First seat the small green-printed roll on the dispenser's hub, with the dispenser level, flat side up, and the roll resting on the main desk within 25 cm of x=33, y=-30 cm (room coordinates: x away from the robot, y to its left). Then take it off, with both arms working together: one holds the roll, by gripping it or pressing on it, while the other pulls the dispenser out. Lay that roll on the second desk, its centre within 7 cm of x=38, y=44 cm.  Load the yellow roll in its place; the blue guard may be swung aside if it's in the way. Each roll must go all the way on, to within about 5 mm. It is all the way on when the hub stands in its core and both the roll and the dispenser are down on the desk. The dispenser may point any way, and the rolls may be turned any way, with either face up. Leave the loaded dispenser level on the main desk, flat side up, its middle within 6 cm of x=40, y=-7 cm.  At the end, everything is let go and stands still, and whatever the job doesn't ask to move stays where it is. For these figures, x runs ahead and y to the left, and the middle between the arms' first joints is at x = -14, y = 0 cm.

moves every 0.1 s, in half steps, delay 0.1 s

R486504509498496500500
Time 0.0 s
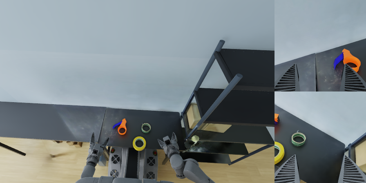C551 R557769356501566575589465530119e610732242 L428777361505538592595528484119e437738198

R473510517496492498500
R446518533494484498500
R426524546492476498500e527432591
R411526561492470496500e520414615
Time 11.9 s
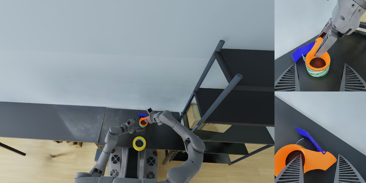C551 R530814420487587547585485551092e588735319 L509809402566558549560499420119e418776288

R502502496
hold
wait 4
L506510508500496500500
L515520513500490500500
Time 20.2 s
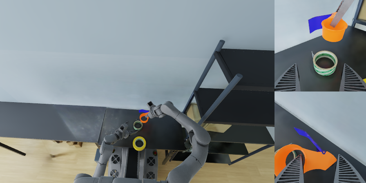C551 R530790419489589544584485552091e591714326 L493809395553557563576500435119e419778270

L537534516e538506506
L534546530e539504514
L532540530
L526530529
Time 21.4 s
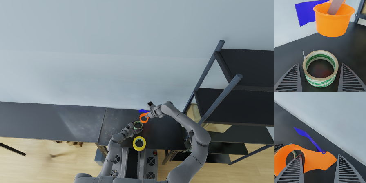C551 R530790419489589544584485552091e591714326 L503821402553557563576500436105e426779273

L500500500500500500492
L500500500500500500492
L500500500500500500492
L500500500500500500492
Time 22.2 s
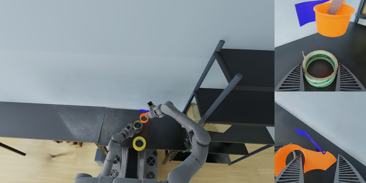C551 R530790419489589544584485552091e591714326 L503821402553557563576500436092e426779273

hold
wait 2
L490488501
L480474501
L454452500
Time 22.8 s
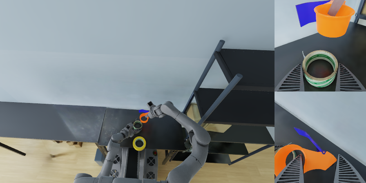C551 R530790419489589544584485552091e591714326 L501819402553557563576500436092e424779274

L432440502
R497502484e510482495 L402452503502496502500
R492504470500500496490e516482491 L382468500500494500500
R490496452504502494490 L377484492498496500500
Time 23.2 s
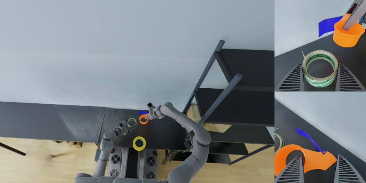C551 R529792415490590543584485552091e593713325 L481809403551557564578500438092e416777273

R482502427504502492490 L379490492500496500500
R479514401501500490490 L381492492500496500500
R474518387501500488490 L381496492500496500500
R474520381499500488490 L380500494500496502500
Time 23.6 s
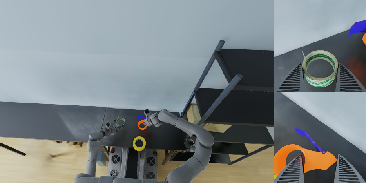C551 R525796394497590543583479551091e596707323 L455806403548557567581500442092e406775267

R471498397505502490490 L382506494498494502500
R468474430512502491490e466334530 L382508494498494500500
R469470440512500491490e442348537 L380510494500494500500
R472472465510496493490 L380512494500494500500
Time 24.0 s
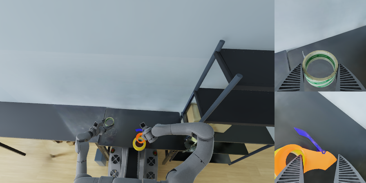C551 R521799372504590542583473549091e593688325 L428807403544557570585500447092e398771263

R481486477506496496490 L382514494498494500500
R495498484e467454512 L380512496498492500500e451470489
R498498498e470452508 L380508500500492500500e447466491
R496492508 L384510498500494502500
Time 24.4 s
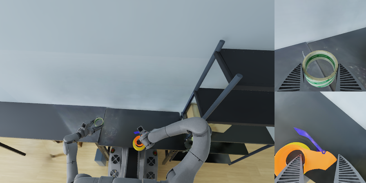C551 R519798369505590544582471550091e587676328 L403809403540557572588499452092e391767261

R498496504 L400510497500494502500
Re474464503 L434504499
Re468454504 L460500500e470476498
R498492508 L482496501e476480495
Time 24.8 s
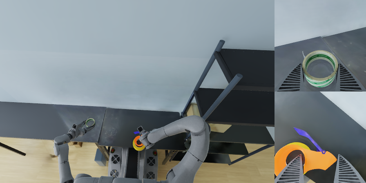C551 R518797369505589545582471550091e584671328 L388810403538557573589499455092e386763261

L488504497
hold
hold
hold
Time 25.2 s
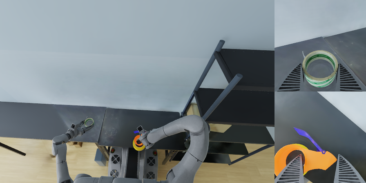C551 R519797369505589545581470550091e582669328 L386810403537557573589500455092e383761261

hold
hold
hold
hold
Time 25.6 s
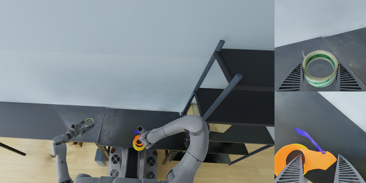C551 R519797369505589545582470550091e581668328 L386810402537557573589500454092e383761261

hold
R500508498 L502510500
R502514496502500498490 L502520500
R502522496e469486514 L500530498
R504528498e463480512 L498536498
R498516504 L498532498e496496494
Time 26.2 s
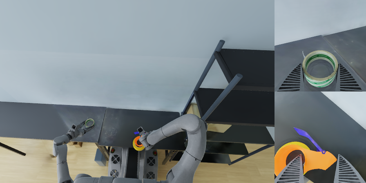C551 R519801368506589545582470549091e579668330 L386814402538557573589500454092e384762261

R496510504 L498526500e492492494
R492508502e470480506 L496514496500498500529
R490510499498500504490e466472504 L496502494500498500529
R490506503498498508490 L493488486500500500517
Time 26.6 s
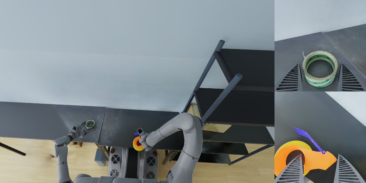C551 R518804367505590544582471550091e574665331 L386818402537557573589500455110e383761260

R492508504496500508490 L489476481
R494514504495500512490 L482460461
R500518506495500516490 L475444445
R504518506495500518490e541506480 L475442437e475462443
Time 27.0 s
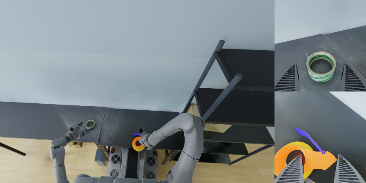C551 R517807367497591541584480551091e577664329 L382809395537557574589500455119e381758254

R502516506495500518490e543510480 L477446437e475456443
R501516510499500512490 L477466451
R503520510500502508490 L490480468
R499516520 L499490484
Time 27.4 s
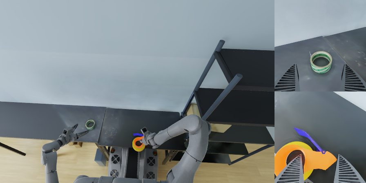C551 R518811368488592539585489551091e583667326 L377801386537557573589500455119e378752246

R498506536e514524501 L502498494e487480491
R497502562e508528506 Le486478493
R496502582 L496504496
R497502592
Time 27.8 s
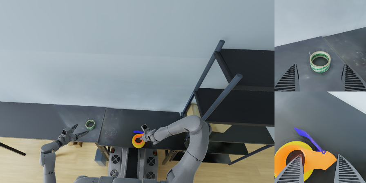C551 R518811380488591539586490551091e584671327 L378800385537557573589500455119e377750244

R497502592
R497502590e487534521
R496502586e489540521
R501508564 Le490484495
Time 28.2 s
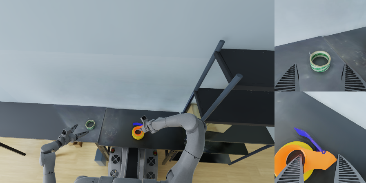C551 R517811396488591539586490551091e581674331 L378800385537557573589500455119e376749244

R500506544 Le490484495
R497510520502498500490
R498516508506498500490
R498518502508498500490
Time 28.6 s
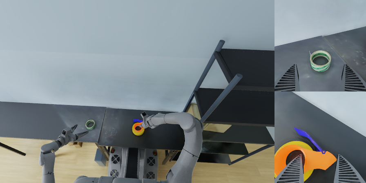C551 R517812404487591541585489551091e580678333 L377800385537557573589500455119e375748244

R502518498506500502490
R502512498e514518497
R504506500
hold
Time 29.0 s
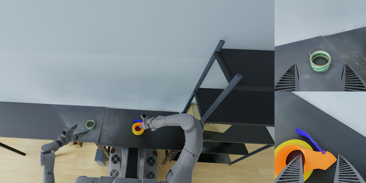C551 R517814404487589543586489550091e581680333 L378800385537557573589500455119e375748244

hold
hold
R498500500500498498518
R498500500500500500518
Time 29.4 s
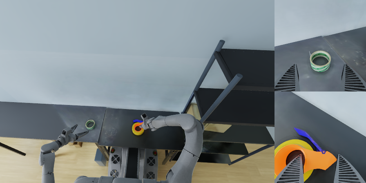C551 R517814404487589543585488551091e581680332 L378800385537557573589500455119e375748244

R500500502500500500516
hold
hold
hold
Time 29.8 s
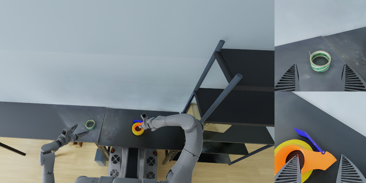C551 R517814404487589543586488551106e581680332 L378800385537557573589500455119e375748244

hold
R500486496
R502472492
R503448488
R505430484
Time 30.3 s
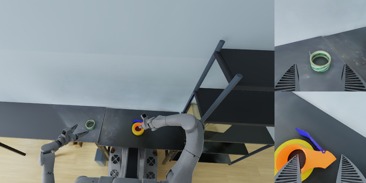C551 R517810402487590542585489551106e583677330 L378800385537557573589500455119e375748244

R507418482
R509412482e536466460
R507432488e532480466
R509458489
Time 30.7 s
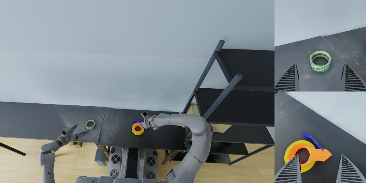C551 R518796399487590542585488551106e587670325 L378800385537557573589500455119e375748244

R504478492
R502488498
R500496498
hold
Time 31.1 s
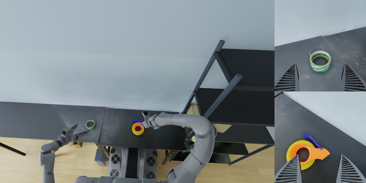C551 R519793398487589543585488551106e589669323 L378800385537557573589500455119e375748244

hold
hold
hold
hold
hold
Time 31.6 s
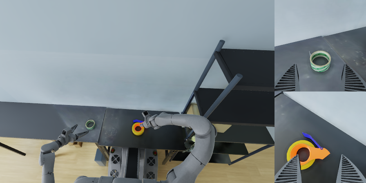C551 R519793398487590543585488551106e589668323 L378800385537557573589500455119e375748244

hold
hold
hold
hold
